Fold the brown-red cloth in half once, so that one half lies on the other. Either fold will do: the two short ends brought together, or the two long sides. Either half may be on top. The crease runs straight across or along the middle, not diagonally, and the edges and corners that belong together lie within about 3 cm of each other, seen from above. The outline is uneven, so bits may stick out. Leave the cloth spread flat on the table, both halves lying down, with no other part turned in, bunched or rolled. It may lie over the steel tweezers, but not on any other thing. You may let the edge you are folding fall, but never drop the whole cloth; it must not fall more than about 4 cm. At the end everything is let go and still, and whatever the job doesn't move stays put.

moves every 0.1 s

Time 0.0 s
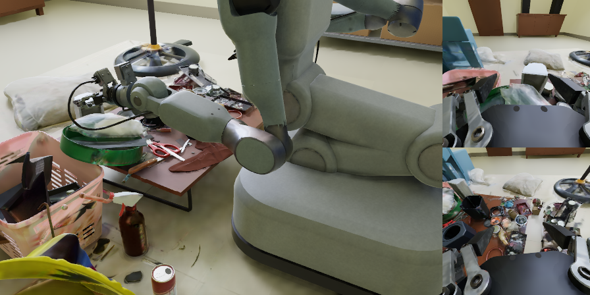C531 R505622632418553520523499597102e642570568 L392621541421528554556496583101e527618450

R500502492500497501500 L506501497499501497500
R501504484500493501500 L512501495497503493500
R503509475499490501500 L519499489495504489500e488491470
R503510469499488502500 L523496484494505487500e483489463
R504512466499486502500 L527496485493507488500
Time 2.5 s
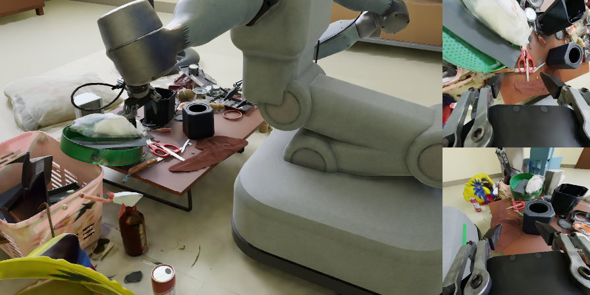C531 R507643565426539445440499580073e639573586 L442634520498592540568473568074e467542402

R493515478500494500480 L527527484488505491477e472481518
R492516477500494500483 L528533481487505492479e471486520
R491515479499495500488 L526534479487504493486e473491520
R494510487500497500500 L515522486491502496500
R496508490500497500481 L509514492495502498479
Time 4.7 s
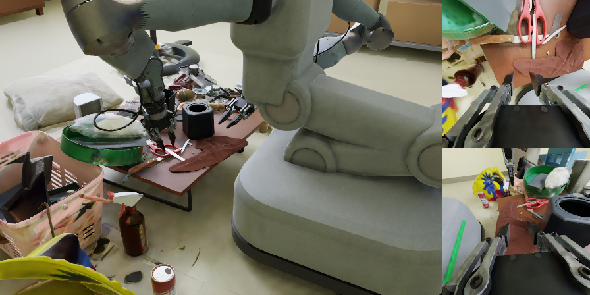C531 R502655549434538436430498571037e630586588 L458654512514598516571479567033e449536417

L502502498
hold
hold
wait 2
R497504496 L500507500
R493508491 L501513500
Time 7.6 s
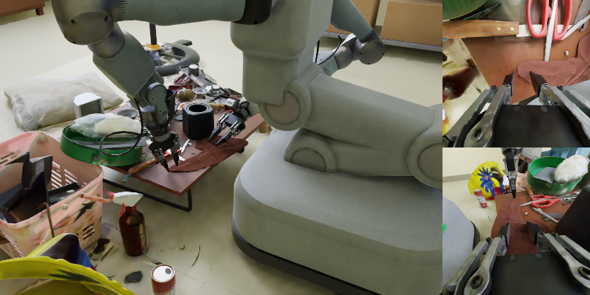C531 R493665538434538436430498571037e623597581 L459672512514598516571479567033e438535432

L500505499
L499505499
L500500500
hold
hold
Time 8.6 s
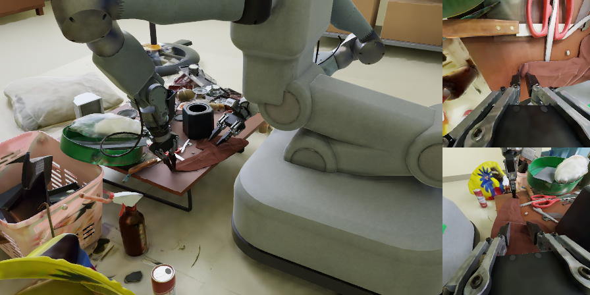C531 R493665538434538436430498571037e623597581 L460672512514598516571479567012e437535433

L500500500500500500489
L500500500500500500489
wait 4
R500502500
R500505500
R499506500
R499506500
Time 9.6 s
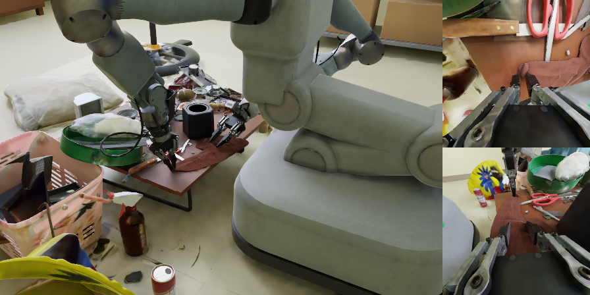C531 R493667538434538436430498571037e622597581 L460672512514598516571479567012e437535433

R499506500
R500507501
R500500500
R500500500500500500500
hold
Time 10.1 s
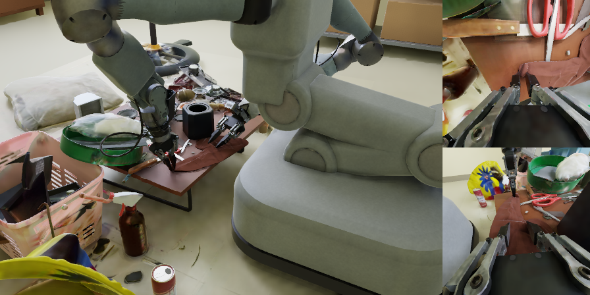C531 R493667537433538435430498571037e622598581 L459672512514598516571479567012e437535433

hold
R500502500
R500502500
R500502501
R500502501
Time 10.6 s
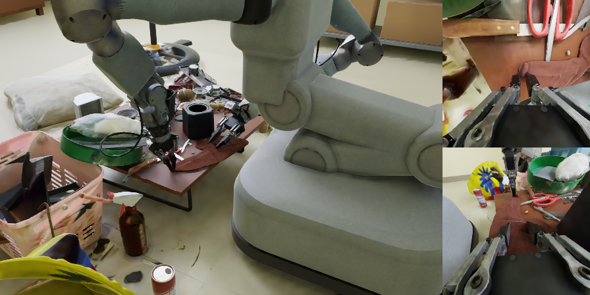C531 R493667537433537435430498571037e622598581 L459672512514598516571479567012e437535433

hold
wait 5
L501492501
L501484502499501500490
L502472504497501501490
L503464506496501502490
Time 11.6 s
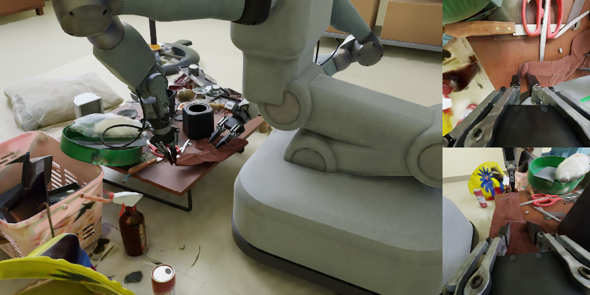C531 R493667537433537435430498571037e622598581 L461665512515598512571481568012e438531432

R501502502 L504460511497501502490
R501502502 L503461513497501503490
R502504502 L504464517497502504490
R502505503 L506465520497502503490e491476525
R501502502 L512467524497501502491e489476532
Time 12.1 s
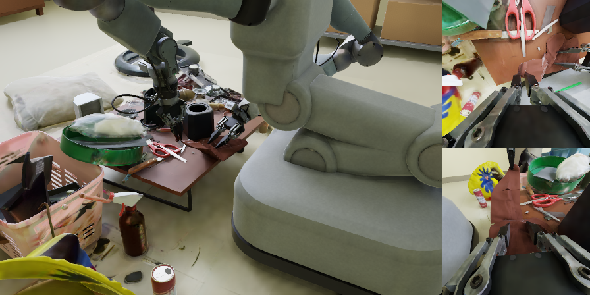C531 R493667537433537435430498571037e622598581 L466647518513599504572488569009e435521439

R501502502 L513470525497501503491
R501502502 L516474527498502503491
R501502502 L517477529498502503491
R501502501 L518482530
R501502501 L518486531499501502491e489518531
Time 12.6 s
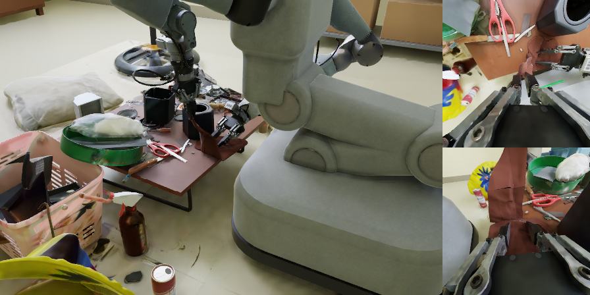C531 R493667537433537435430498571037e622598581 L476636530510600498573494569009e430516459

R501501501 L512491521e491531512
L513495522
L513497521
L514497523
L509497518
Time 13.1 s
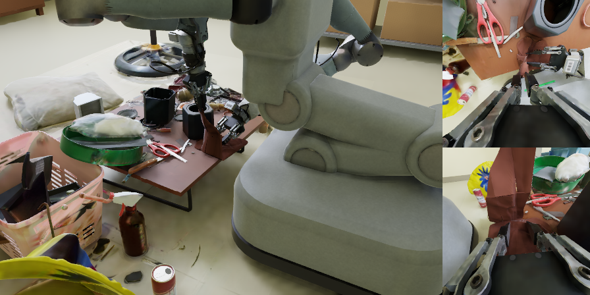C531 R493667537433537435430498571037e622598581 L483635538509600497573495568009e427537464

L506499515
L505501513
L503501512
L502500511
L501500510
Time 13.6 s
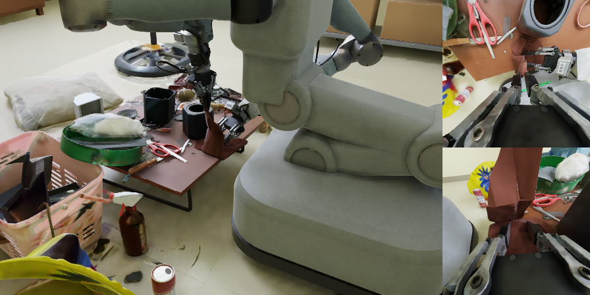C531 R493667538433537435430498571037e622598581 L486636542510599497573495568009e426541469

L501500510
L501500510500500501491
L501500509
L500499508
L498498506
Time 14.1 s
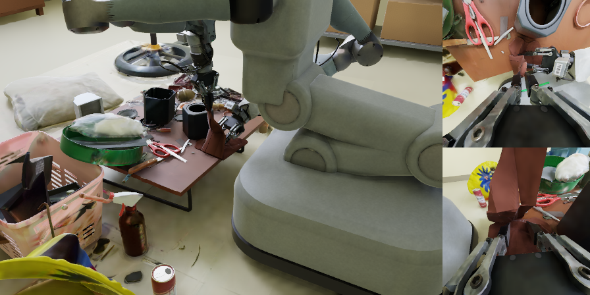C531 R493667538433537435430498571037e622598581 L488637544510599496573495568009e426543473

L497498505
L497498505
L497498505
L497498505
L497498505
R501501499 L498498504
R501501499 L499498502
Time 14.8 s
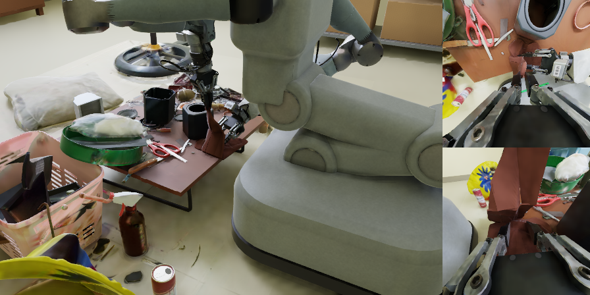C531 R492667538433537436430498571037e622598581 L487637545509600497573495568009e426543473

R502501499
R502501499
R501501499
R510493508
R518485517
R523487523
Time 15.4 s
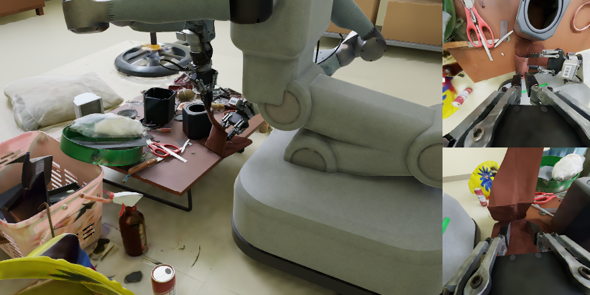C531 R498665543434538436430498571037e625594583 L487636545509600498573495568009e426543473

R520492522
R518497521
R512498512
R508503508
R507506506
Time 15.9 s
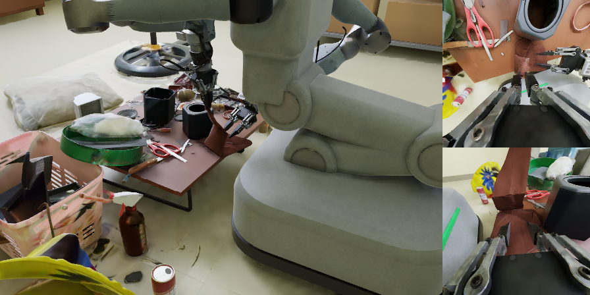C531 R505666551434538436430498571037e629589587 L487636545509600498573495568009e426543473

R507508507
R505505506
R503503504
R502502503
R500502501
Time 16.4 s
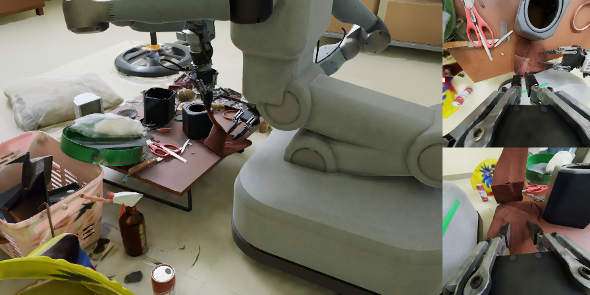C531 R508669554434538436430498571037e628589588 L487636545509600498573495568009e426543473

R498503500
R498502499
R499502499
R499504499
R499503499
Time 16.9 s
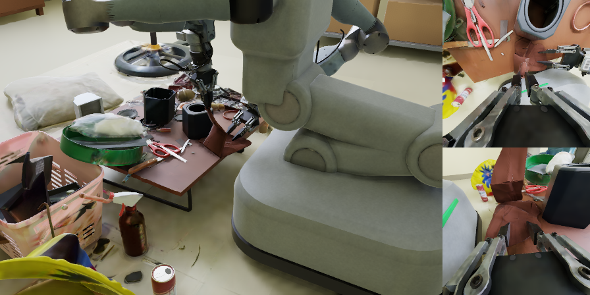C531 R507670554433537435430497571037e628590588 L487636545509600498573495568009e426543474

R501503499
R501503499
R501503499
R501503499
R501503499
R502503499
R502503499
R501503499
R501503499
R502503499 L503504504499500501492
R502503499 L506507507498500502492
R502503499 L511512512496500503492
R502503499 L514515516495500504492
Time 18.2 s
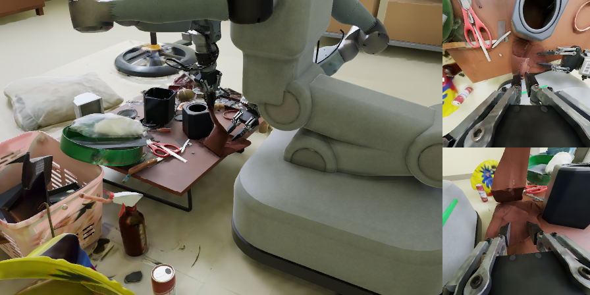C531 R507670554433537435430497571037e627590588 L490639549505600494573500568009e427546483

R502503499 L516515518495500503492
R502503499 L516515518495500503492
R502503499 L515513518496500503492
R502503499 L512511516497500503492
R502503499 L508511511497499502492
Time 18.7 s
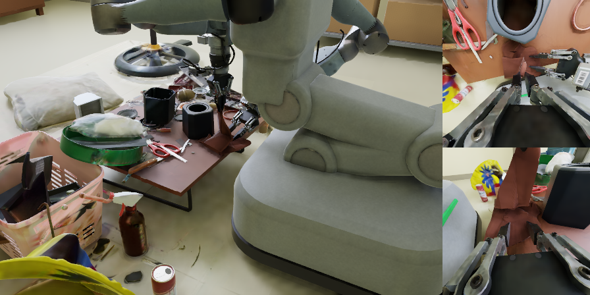C531 R507670554433537435430497571037e627590588 L497645557499599487573509568009e432552503

R502503499 L505507506
R502503499 L504506505498500501492
R502503499 L505506506
R502503499 L505507506499500501492
R502503499 L503506505
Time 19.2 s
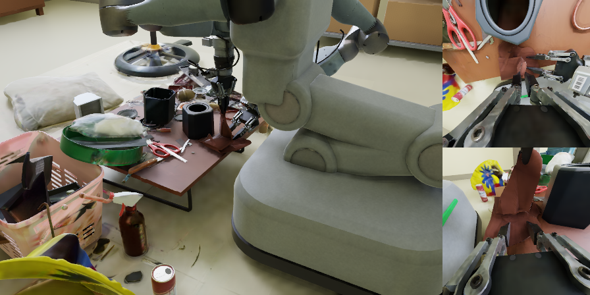C531 R507670554433537435430497571037e627590588 L500648559498599484573512568009e435555509

R502503499 L504506506499500501492e506511508
R502503499 L503506507e507512508
R502503499 L505504509500500500492
R502503499 L503500508
R502503499 L502499506
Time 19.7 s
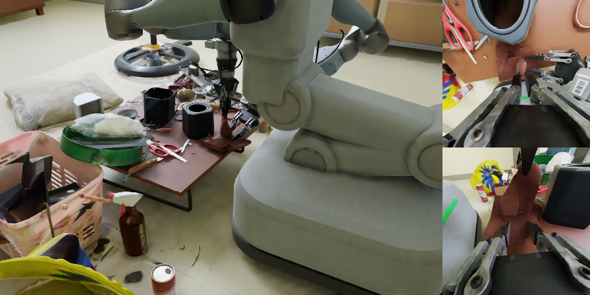C531 R507670554433537435430497571037e627590588 L501650560496598482573515567009e437558512

R502503499 L501499505
R502503499 L501499505
R502503499 L501499505
R502503499 L501499505
R502503499 L500499504
R502503499 L500499503
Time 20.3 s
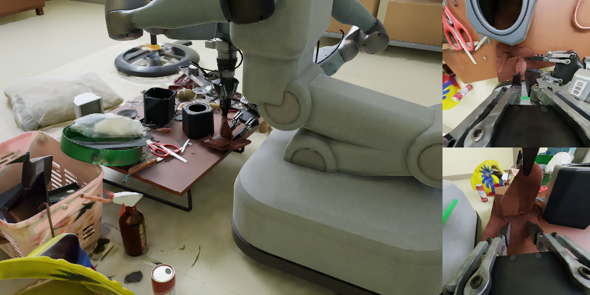C531 R507670554433537435430497571037e627590588 L501650561496598482573515567009e437558512

R502503499 L500499502
R502503499 L500499502
R502503499 L501499502
R502503499 L501499502
R502503499 L501499502
R502503499 L501499502
R502503499 L501499502
R502503499 L500499502
R502503499
R502503499
R502503499
R502503499
R502503499
R502503499
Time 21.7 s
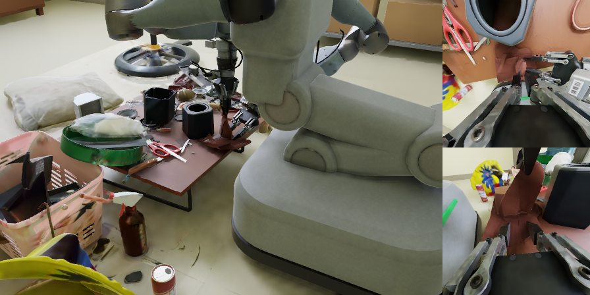C531 R507670554433537436430497571037e627590588 L501650561497598483573514567009e437558512

R502503499 L500500500500500500520
R502503499 L500500500500500500520
R502503499 L500500499499500500515
R502503499
R502503499
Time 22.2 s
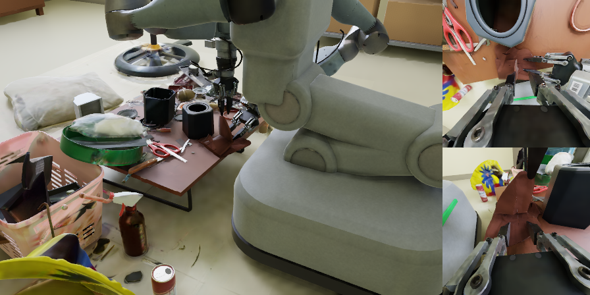C531 R507670554433537436430497571037e627590588 L501650562497599483572514567027e437558512

R502503499 L501500498
R502503499 L501500498
R502500499 L501492499502500498500
R502496499 L501484499505500496500
R509494508 L495473499509500495500
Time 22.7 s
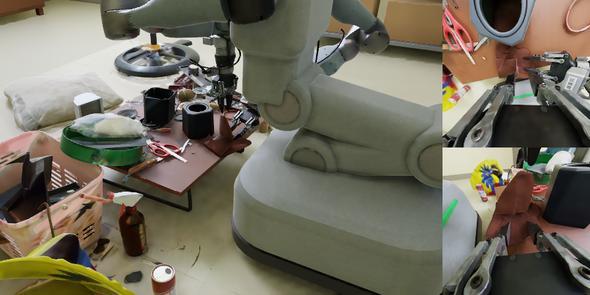C531 R508670555433538436430498571037e628589589 L500645562500599488573508568027e435556507

R516493516 L491467497511500494500
R511494512 L493477498508500496500
R514493514 L494484496506501496500
R517489519 L492486495506501496500
R519492522 L489486496506499497500
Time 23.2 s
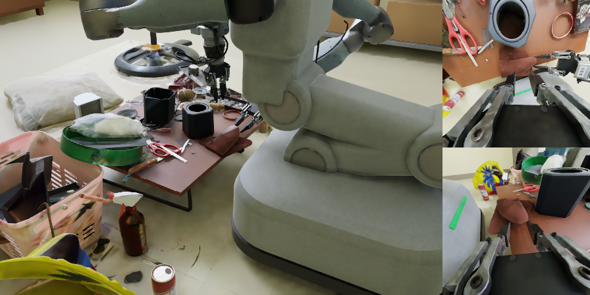C531 R516666564433538436430498571037e632582593 L496635560508600501573494568027e429552491

R512494512 L495491497505500498500
R509493508 L496495498
R508490508 L497496499e498490495
R507491508 L497497500e498489496
R506491505 L497500497
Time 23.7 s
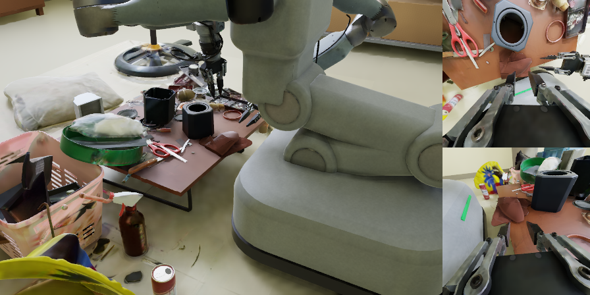C531 R521664570434538436430498572037e634577596 L494632561509599505573489568027e427549485

R505492503 L498502494499500499500
R503493502 L499502493
R502493501 L499502495
R502493502e502499495 L500501496
R503493502e502499494 L499501497
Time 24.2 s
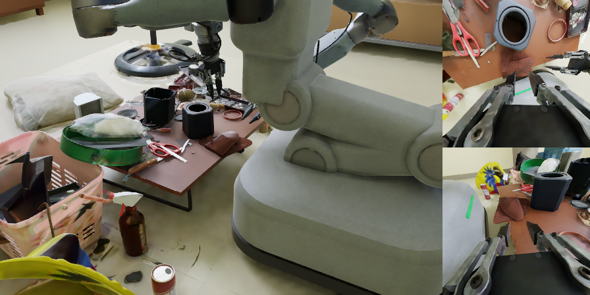C531 R523662573434539436430498571037e635575596 L493632559510599505573489568027e427549483

R501493502 L500500498
R500495499
R499496497
R499496497
R499496497
R499496497
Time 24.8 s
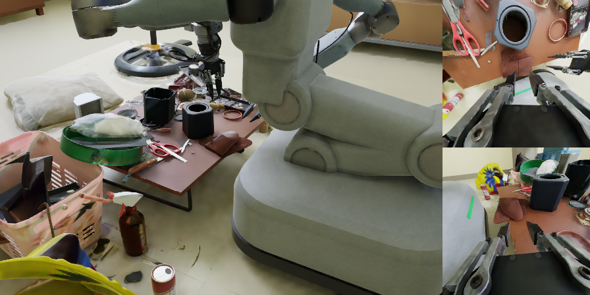C531 R524661573434538436430498571037e635575595 L493632559510599504573489568027e427549483

R499497498
R499498499
hold
hold
hold
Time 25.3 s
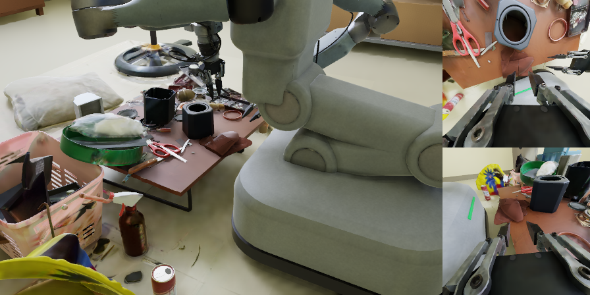C531 R523661573433538435430498571037e635575595 L493632559510599504573489568027e427549483

hold
hold
hold
hold
hold
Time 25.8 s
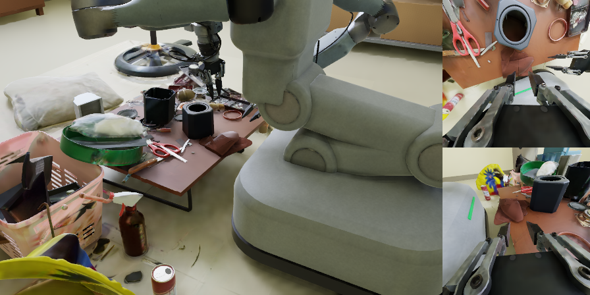C531 R523661573433538435430498571037e635575595 L493632559510599504573489568027e427549483

hold
hold
hold
hold
hold
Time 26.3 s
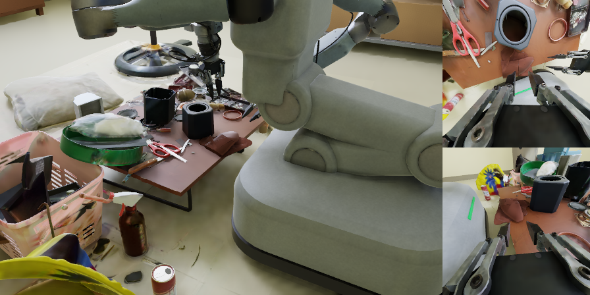C531 R523661573433538435430498571037e635575595 L493632559510599504573489568027e427549483

done
